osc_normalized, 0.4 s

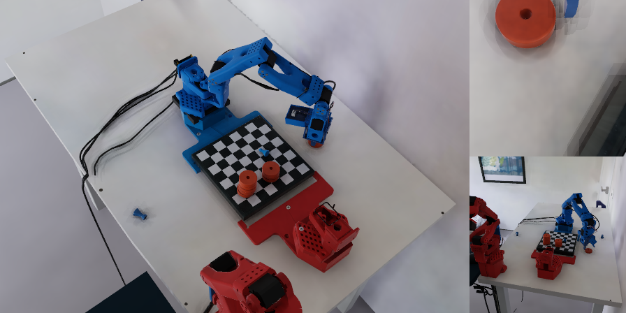R 204 152 29, -1 -1 -100, 50 -87 0, 43. Camera 630 -405 931, -45 35 -82, 60 80 1

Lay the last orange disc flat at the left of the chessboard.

[0.006, 0.003, -0.071, 0.001, -0.001, -0.001, -0.02]
